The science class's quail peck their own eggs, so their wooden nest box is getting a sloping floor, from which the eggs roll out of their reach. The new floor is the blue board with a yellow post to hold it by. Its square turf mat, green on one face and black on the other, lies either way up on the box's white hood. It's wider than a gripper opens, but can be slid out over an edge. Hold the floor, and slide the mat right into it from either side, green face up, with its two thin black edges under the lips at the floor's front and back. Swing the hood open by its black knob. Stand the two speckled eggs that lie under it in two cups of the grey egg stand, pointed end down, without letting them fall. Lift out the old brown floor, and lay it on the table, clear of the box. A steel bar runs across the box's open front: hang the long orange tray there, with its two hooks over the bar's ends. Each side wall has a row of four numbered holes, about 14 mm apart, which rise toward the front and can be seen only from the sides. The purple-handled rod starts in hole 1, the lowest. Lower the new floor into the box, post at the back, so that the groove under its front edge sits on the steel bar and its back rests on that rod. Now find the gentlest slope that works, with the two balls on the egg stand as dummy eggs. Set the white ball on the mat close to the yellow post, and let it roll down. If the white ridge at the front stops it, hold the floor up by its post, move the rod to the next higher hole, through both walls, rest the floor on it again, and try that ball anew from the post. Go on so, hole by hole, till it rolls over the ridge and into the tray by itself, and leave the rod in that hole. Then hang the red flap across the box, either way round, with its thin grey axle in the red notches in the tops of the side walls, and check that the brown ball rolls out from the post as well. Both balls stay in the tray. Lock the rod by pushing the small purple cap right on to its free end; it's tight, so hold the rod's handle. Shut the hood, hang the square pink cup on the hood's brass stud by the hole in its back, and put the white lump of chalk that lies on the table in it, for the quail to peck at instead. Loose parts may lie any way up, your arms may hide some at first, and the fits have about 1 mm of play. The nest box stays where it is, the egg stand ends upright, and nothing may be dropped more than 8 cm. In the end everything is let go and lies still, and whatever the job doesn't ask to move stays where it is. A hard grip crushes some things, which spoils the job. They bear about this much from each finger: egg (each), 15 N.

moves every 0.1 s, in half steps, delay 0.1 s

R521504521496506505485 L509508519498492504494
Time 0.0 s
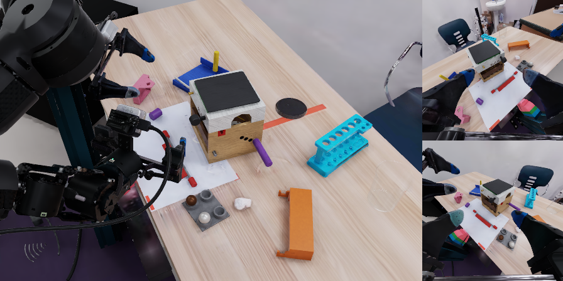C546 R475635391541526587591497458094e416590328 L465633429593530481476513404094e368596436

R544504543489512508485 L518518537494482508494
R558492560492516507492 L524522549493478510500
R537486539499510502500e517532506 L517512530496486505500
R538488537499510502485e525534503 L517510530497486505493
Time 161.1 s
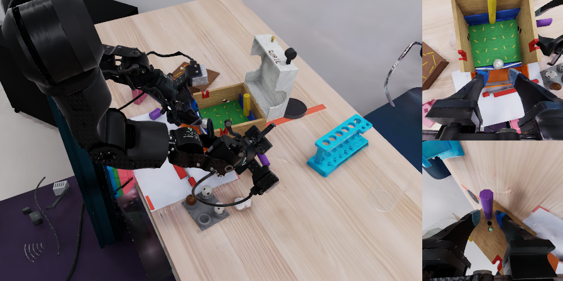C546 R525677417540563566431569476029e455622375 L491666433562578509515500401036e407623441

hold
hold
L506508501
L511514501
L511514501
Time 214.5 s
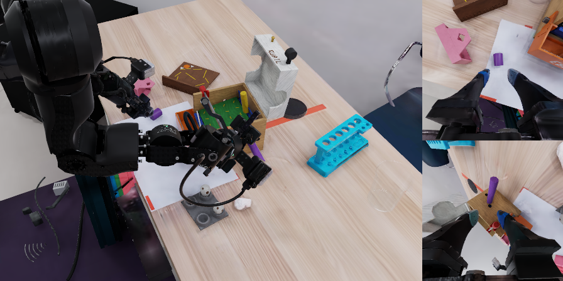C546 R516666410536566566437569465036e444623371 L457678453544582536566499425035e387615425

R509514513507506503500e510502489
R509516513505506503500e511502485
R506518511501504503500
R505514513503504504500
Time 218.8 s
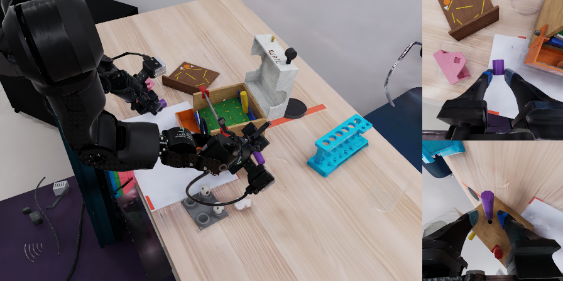C546 R523675416540563567431569477029e451623374 L465678457550579536555504416022e390618432

R498504499498500499478 L531484514520534494490
R500500500500500500484 L530484516522534495490
R501500498500500500485 L531486514522534495490
R501500498500500500485 L530488516522534495490
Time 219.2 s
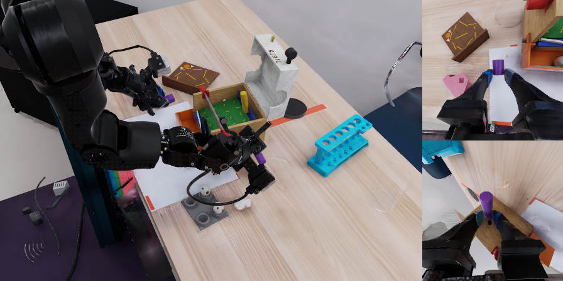C546 R523675416540563566431568476016e452623375 L470675459561572534534515407022e389617439

L530486516520534494490
L530486516521534492490
L530486516523534493490
Re501502489 L528488515522534495490
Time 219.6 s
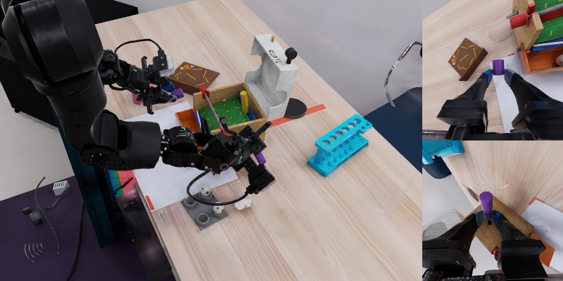C546 R523675416540563566431568476016e452623374 L476672461571564528513527405022e390617446

Re501502489 L530484516522534495490
L529484518522534495490
L530486516522534495490
L530486516522534495490
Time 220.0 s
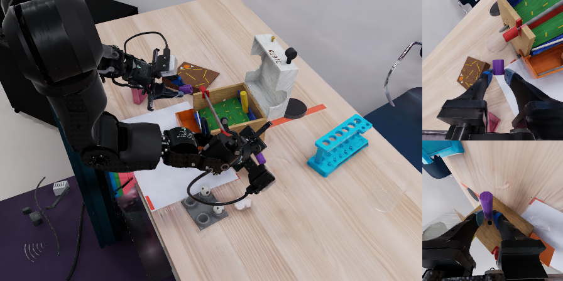C546 R523675416539564567430568476016e452623374 L482670463579558518491541409022e393616453

L530486516522532495490
L531484519523532493490
L532484517521534492490
L531484519520534494490
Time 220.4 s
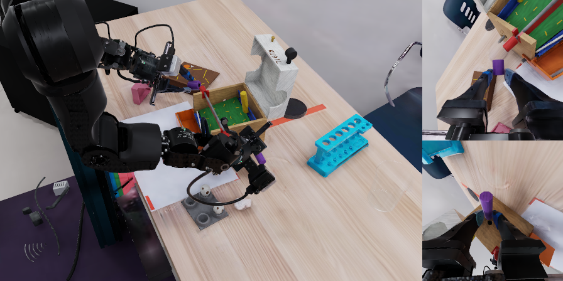C546 R523675416539564567430568476016e452623373 L487668464584553507473554420022e396615460

L531486519522532495490
L531486519523532493490
L532492517522532495490
L531496519522532495490
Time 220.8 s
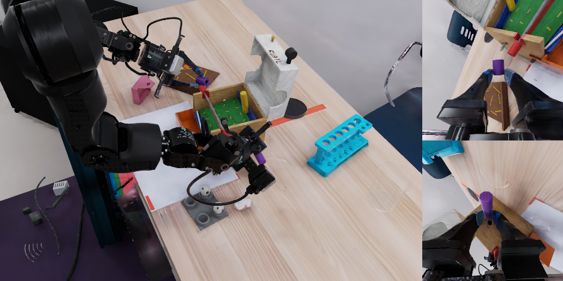C546 R523675416539563567430568476016e452623373 L492666466586550494458566437022e401613465

L533502520521532492490
L533510520521532492490
L535520521522530495490
L537520515520530494490
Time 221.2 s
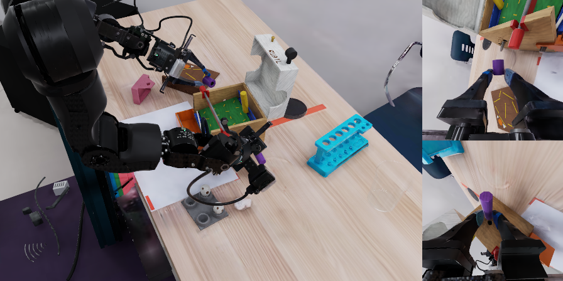C546 R523675416539563567430568476016e452623373 L496669469585549480447575460022e409613469

L530508512511518494490
L529506509509514495490
L524510505511518494490
L522514504511516496490
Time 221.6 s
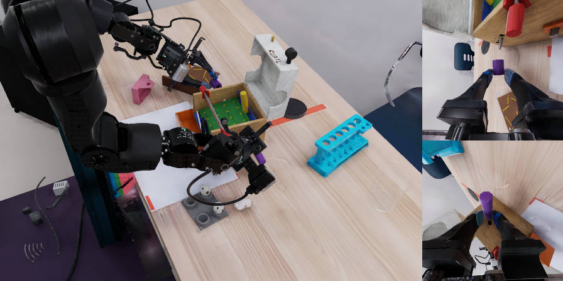C546 R523675416539563567430568476016e452623373 L500672470582549472444579476022e419613469

L521504503506510496490
L516498494504504497490
L513498486
L508500482
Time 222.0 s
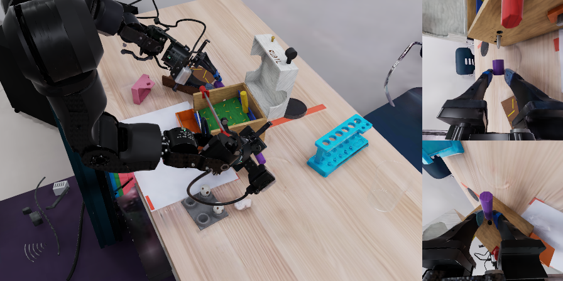C546 R523675416539563567430568476016e452623373 L503674471581550470444581482022e425613468

L507500479499504497490
L507500479
L504502486
L502500492
